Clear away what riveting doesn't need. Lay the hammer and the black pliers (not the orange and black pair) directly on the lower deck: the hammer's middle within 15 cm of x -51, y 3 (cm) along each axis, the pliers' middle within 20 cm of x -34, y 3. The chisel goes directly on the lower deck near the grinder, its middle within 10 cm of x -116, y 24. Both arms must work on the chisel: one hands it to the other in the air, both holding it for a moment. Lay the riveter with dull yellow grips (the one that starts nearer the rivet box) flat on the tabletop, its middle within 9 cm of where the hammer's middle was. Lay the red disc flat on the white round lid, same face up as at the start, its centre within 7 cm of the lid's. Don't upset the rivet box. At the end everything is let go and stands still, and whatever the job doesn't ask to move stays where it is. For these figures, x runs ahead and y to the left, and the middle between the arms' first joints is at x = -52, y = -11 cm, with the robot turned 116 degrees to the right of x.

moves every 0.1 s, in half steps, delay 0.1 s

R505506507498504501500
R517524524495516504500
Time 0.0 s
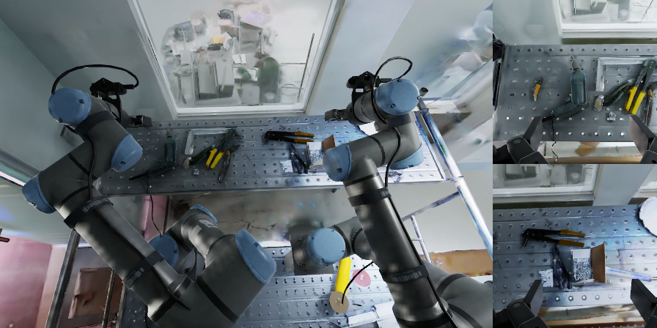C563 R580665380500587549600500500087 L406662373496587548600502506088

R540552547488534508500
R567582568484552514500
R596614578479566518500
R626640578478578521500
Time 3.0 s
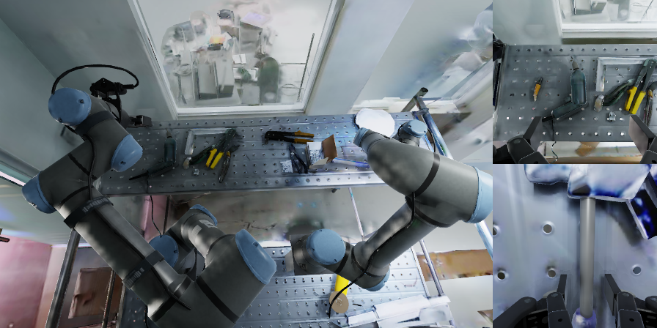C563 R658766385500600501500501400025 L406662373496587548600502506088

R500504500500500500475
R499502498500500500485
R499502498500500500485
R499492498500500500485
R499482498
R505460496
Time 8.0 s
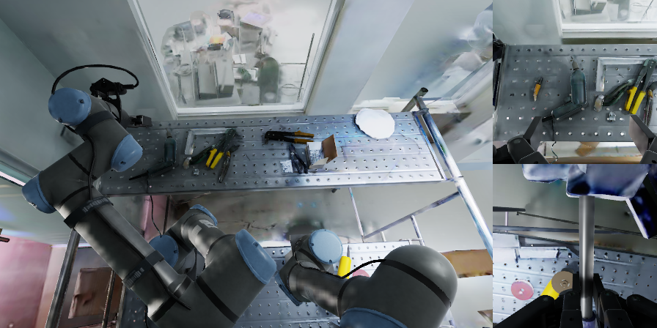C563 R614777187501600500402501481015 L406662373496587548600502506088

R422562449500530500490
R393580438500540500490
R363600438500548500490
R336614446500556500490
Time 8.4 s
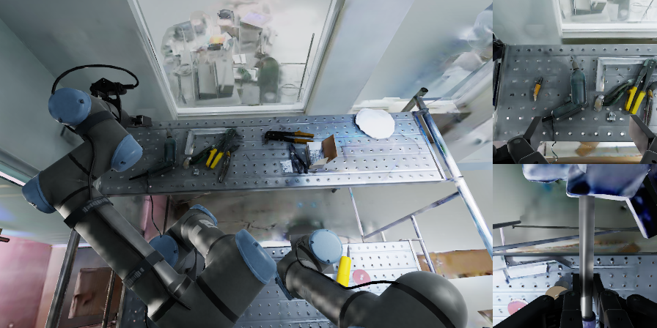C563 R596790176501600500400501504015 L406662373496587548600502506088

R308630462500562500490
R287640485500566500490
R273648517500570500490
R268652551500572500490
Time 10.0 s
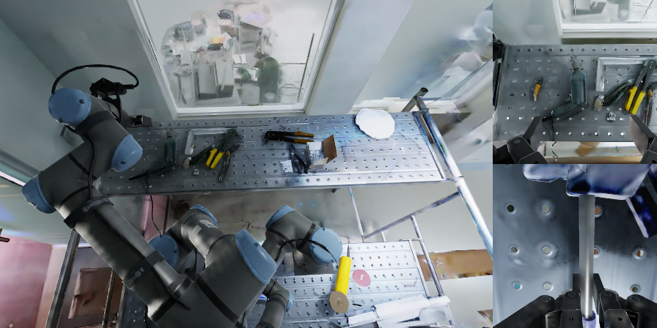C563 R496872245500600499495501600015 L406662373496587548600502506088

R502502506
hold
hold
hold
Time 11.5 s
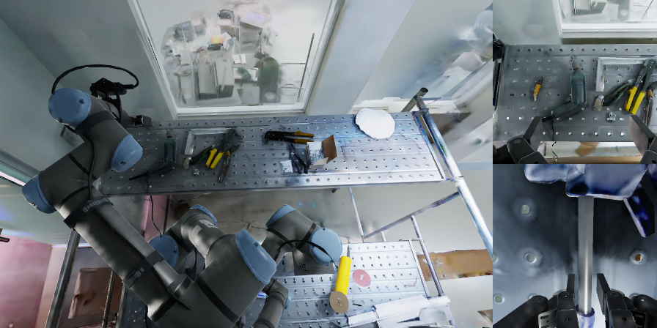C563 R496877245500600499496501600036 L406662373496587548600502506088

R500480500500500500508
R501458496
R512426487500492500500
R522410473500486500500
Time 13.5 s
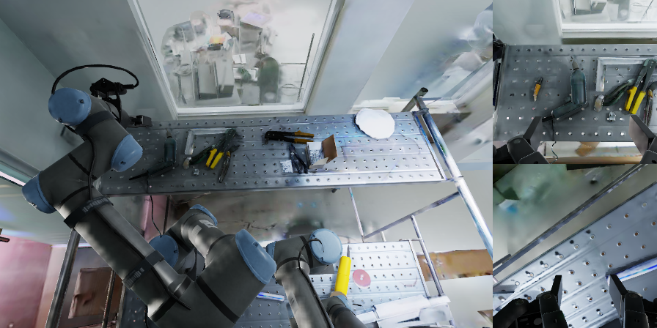C563 R556817203501600500410500544050 L406662373496587548600502506088

R610430488500456500505
R610430493500454500505
R611428501500456500506
R609428508500456500500
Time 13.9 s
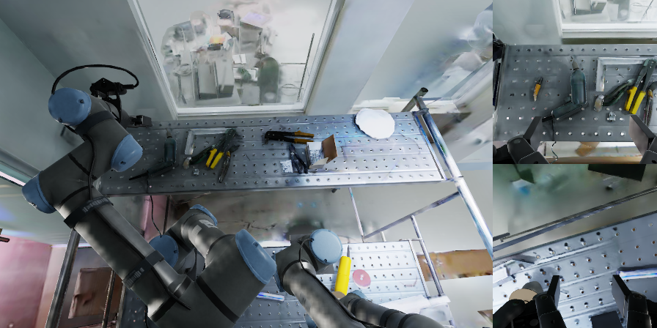C563 R576804201500600500401500517055 L406662373496587548600502506088

R610430516500456500500
R609430521500456500500
R569456516500472500500
R529480504499488498500
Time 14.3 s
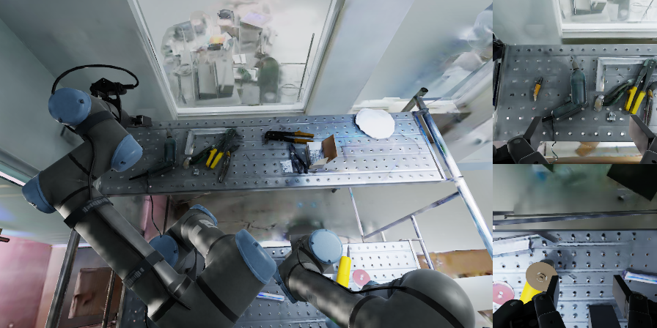C563 R595792205500600500400500491057 L406662373496587548600502506088

hold
hold
hold
hold
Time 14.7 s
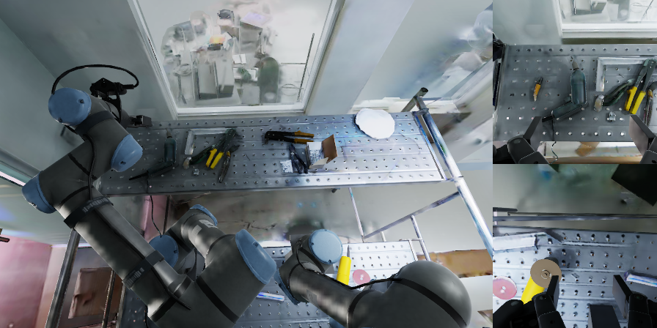C563 R595792205501600500400501491057 L406662373496587548600502506088

R537476514500484500500
R578450528500470500500
R608428540498458501500
R605428543498458501500
R599428552500456500505
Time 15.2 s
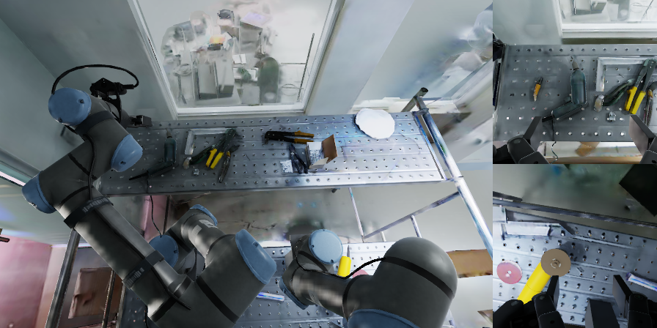C563 R610782211500600500405500469057 L406662373496587548600502506088

R596428555500456500505
R592426563499456498506
R590426568499456498500
R584426574499458498500
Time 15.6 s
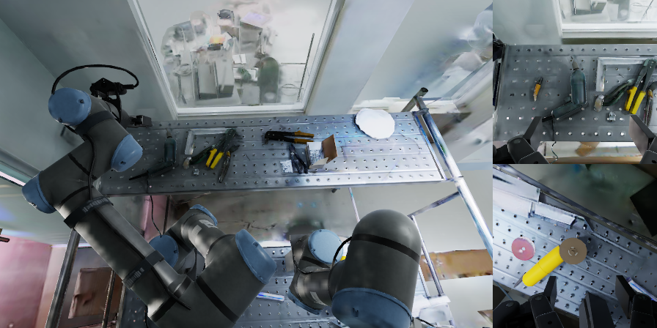C563 R626769222500600500417500444063 L406662373496587548600502506088

R581428579500458500500
R574428584500458500500
R573428586500458500500
R566428591499458498500
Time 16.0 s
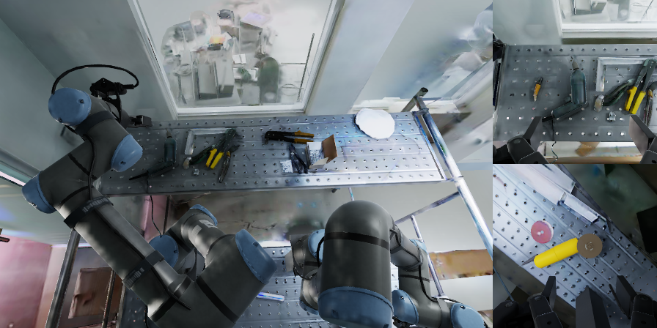C563 R639758235500600500432500426063 L406662373496587548600502506088

R561428595499458498500
R552428598500458500505
R548428600500460500505
R541428604500458500506
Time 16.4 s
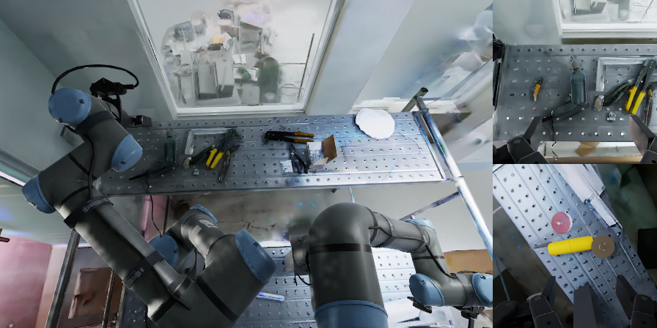C563 R650743255499600500457500410068 L406662373496587548600502506088

R538426606501458497500
R530426608500458500500
R524428608500460500500
R516428611500460500500
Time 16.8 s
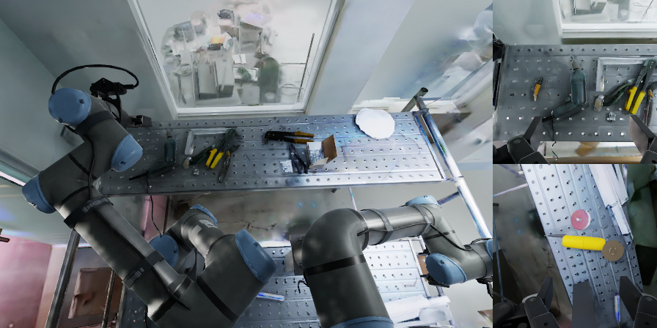C563 R656730274499600500482500402069 L406662373496587548600502506088

R512428610501460497500
R504428613501460497500
R498428613500460500500
R488426610500460500506
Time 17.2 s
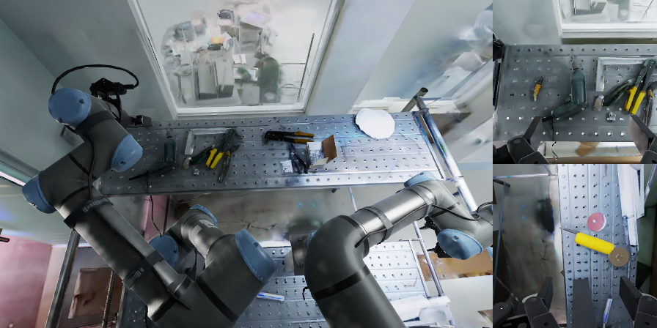C563 R656718295500600500507500400069 L406662373496587548600502506088

R484426610500460500506
R475428609502460499507
R471428608500460500500
R463428604500458500500
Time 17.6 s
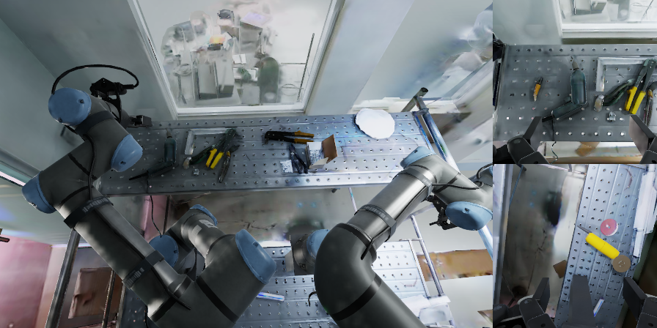C563 R652705314499600501532501405076 L406662373496587548600502506088

R461426605499458498500
R456428603502460499500
R453428602502462499500
R450428598500462500500
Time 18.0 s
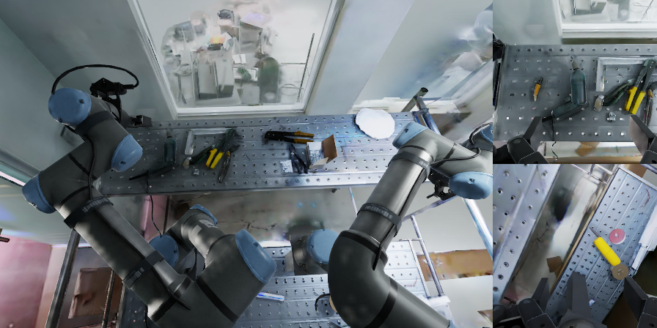C563 R645691333499600501555501417076 L406662373496587548600502506088

R448428599500460500500
R444430599500460500500
R441432597500462500500
R441432595500462500505
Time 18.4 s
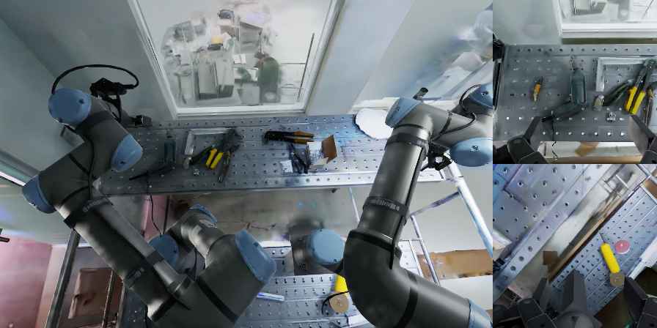C563 R635679351499600500574501433076 L406662373496587548600502506087

R444432592500462500505
R463456558500476500505
R483480525500490500500
hold
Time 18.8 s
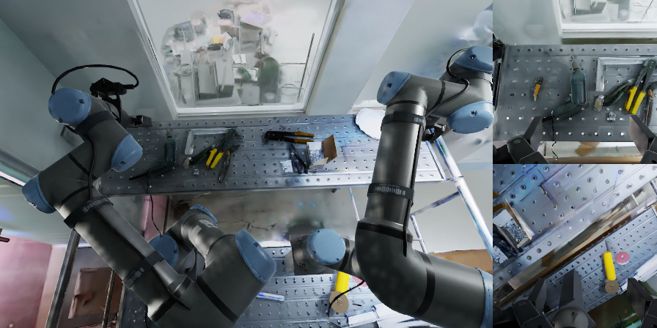C563 R627670363499600500584501446081 L406662373496587548600502506087

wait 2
L501502502
L508504510499500496500
L514510522497498492500
L525518536494498489500
L536524547492498488500
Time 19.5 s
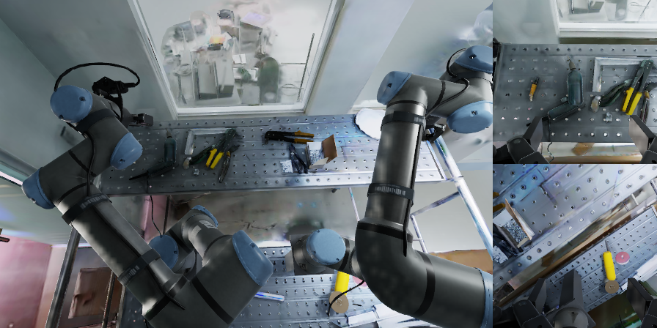C563 R627670363499600500584501446081 L409664376499588547600498507087

L547530555491498486500
L561538565488496485500
L577546572486494484500
L595556577484494485500
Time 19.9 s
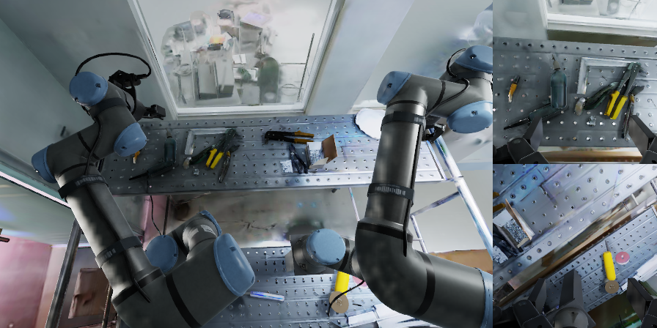C563 R627670363499600500584501446081 L417670386505591541599490509087

L612564577482494485500
L633574576481492488500
L653584571479492488500
L672594560478492493500
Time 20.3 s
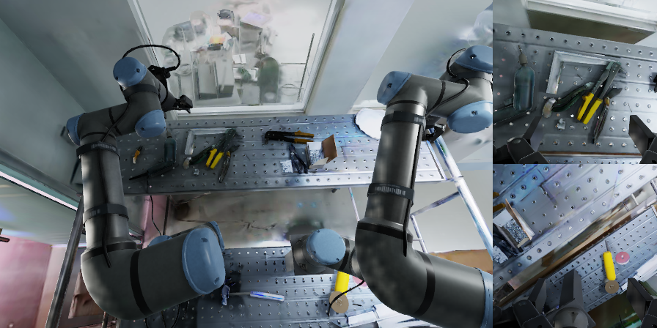C563 R627670363499600500584501446081 L443684402513595529597482516087

L686602546477492495500
L700610531478490499500
L708616511479490501500
L715620489482490504500
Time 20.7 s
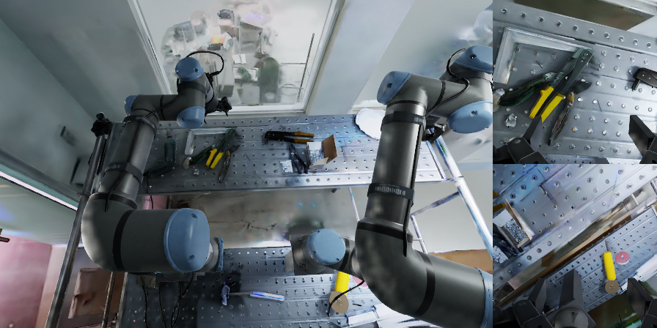C563 R627670363499600500584501446081 L478704408513598516596483524087

L714622468485492505500
L708624447487492507500
L697624432488492508500
L683620418491492510500
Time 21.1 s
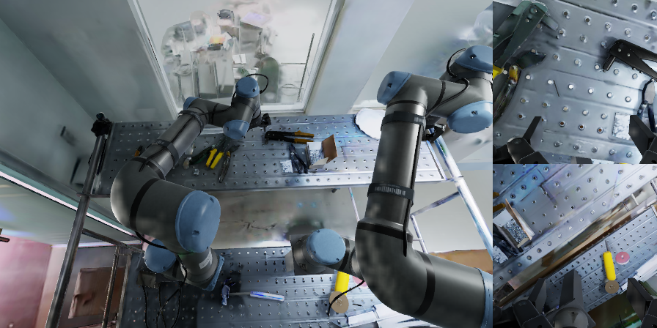C563 R627670363499600500584501446081 L512724401509599509595489530087

L665614409493492511500
L646604403495494510500
L624594407497494510500
L603582414498496507500
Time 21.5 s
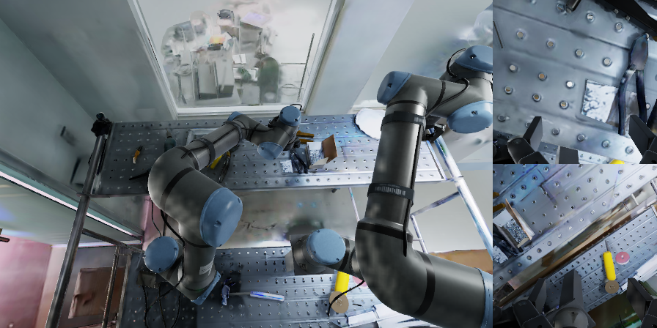C563 R627670363499600500584501446081 L545747383501600504594497535087

L580568427500496506500
L556548444
L533528467
L514512486
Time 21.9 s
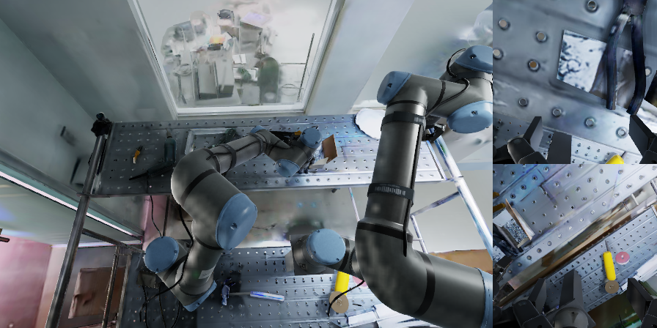C563 R627670363499600500584501446081 L556757371498600504593500536087

L503506497
hold
hold
hold
L504508501501500502476
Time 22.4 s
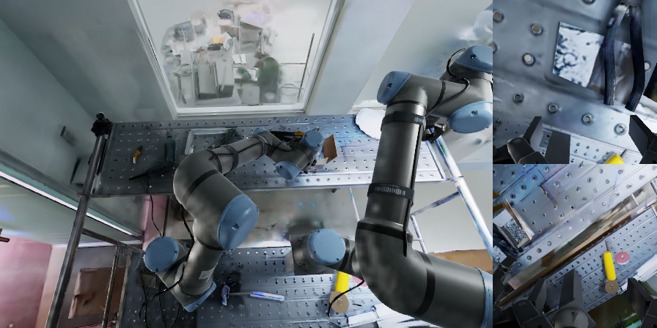C563 R627670363499600500584501446081 L557757371499600504593500536087

L507516502501500502476
L510520505500500500477
L510518505500500500492
L511516507
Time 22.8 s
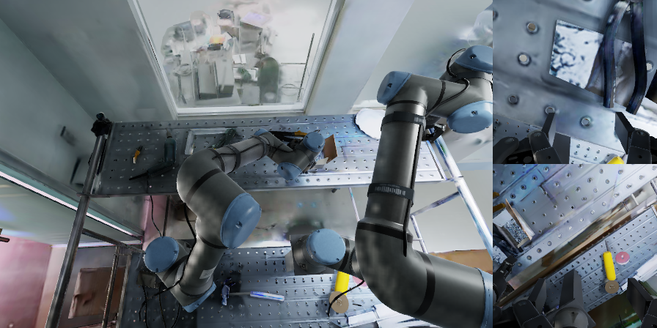C563 R627670363499600500584501446081 L558760371498600504593500536064

L510516509
L507516508
L505516507
L501514508
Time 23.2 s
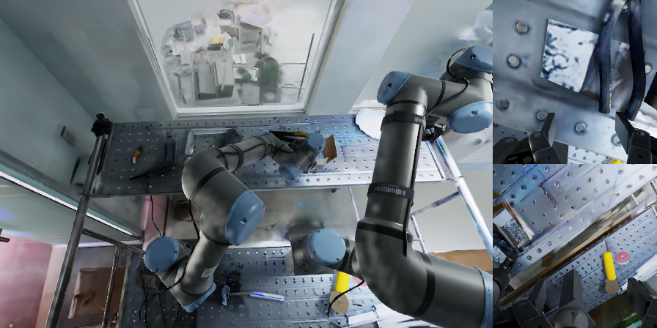C563 R627670363499600500584501446081 L559763373498600504593501536064

L499514509
L497512516
L495510521
L492504526
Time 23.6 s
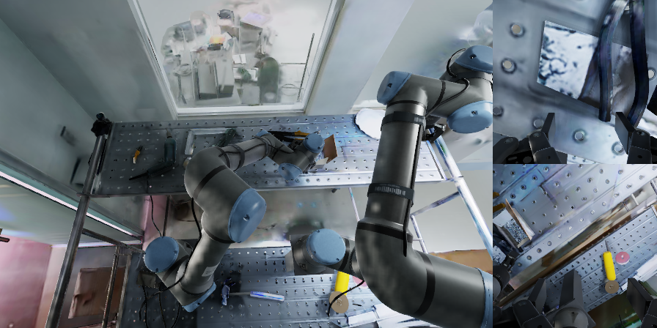C563 R627670363499600500584501446081 L559766375497600504593501536064

L492500526
L493498528
L491500529
L492500524
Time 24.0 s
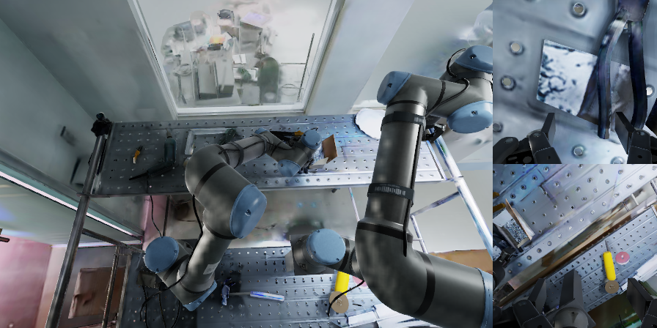C563 R627670363499600500584501446081 L557766379498600505593501536064

L493500517
L502500512500500500486
L510500509500500500486
L513500508500500500472
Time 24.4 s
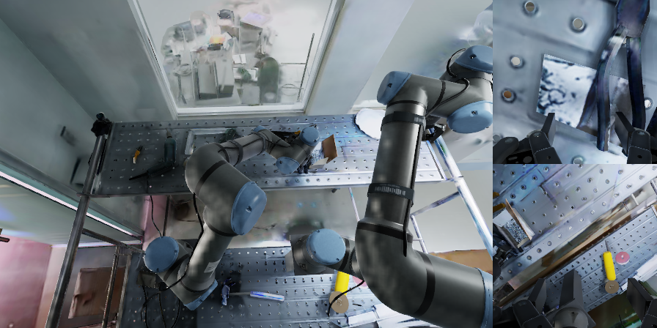C563 R627670363499600500584501446081 L557766382498600505593501536051

L513500506500500500485
L510500505500500500460
L508500504500500500463
L505498502500500500465
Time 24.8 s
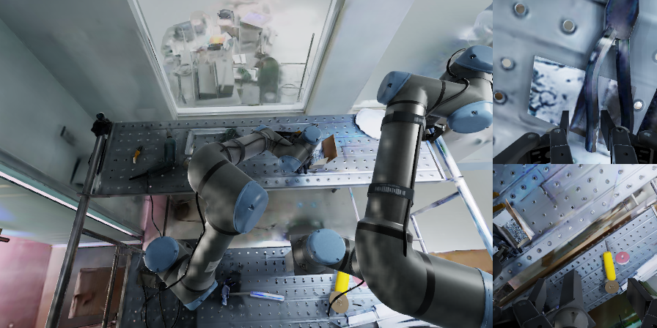C563 R627670363499600500584501446081 L559766383498600505593501536028

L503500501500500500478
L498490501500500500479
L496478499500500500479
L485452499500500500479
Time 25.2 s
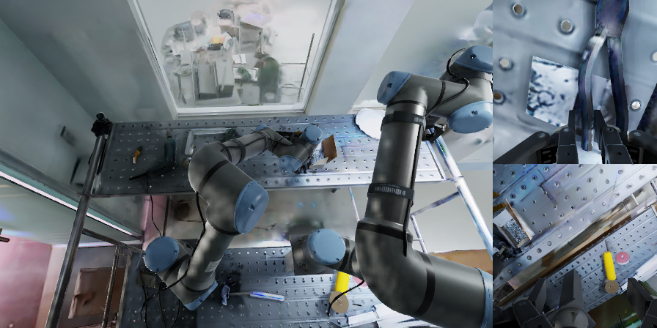C563 R627670363499600500584501446081 L559765383497600504593501536021

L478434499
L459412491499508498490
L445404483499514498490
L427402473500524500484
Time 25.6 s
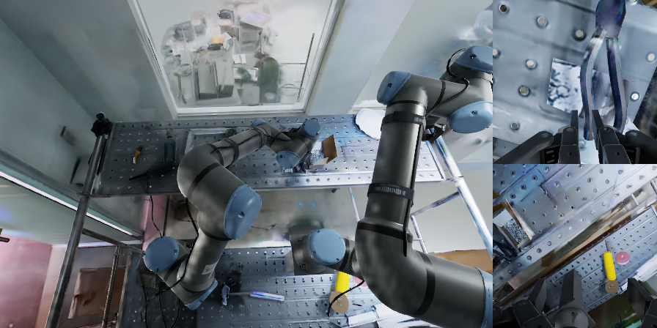C563 R627670363499600500584501446081 L552751381498600504595501532005

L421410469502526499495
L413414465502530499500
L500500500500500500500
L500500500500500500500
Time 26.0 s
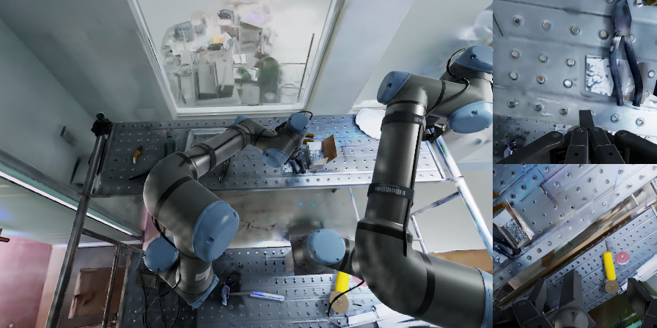C563 R627670363499600500584501446081 L540738376499600505598500519000

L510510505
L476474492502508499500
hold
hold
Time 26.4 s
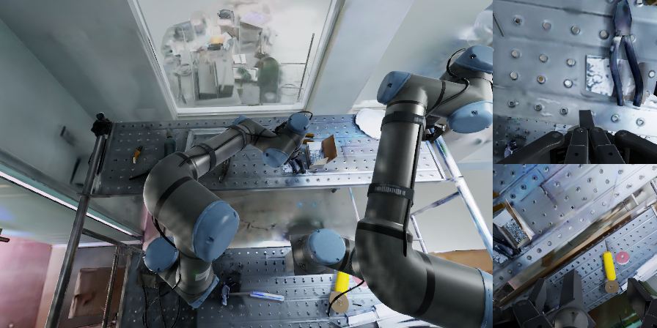C563 R627670363499600500584501446081 L541739377499600505598500520000

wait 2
L505506509499496498521
L512514515497490499521
L516518522497488499520
L516518522498488501508
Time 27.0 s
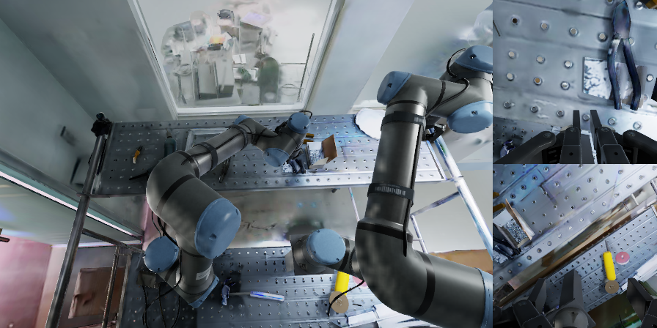C563 R627670363499600500584501446081 L543741379499600504597500524021

L514518521500490500500
L514518521498488501531
L514518521497488499531
L514518521497488499530
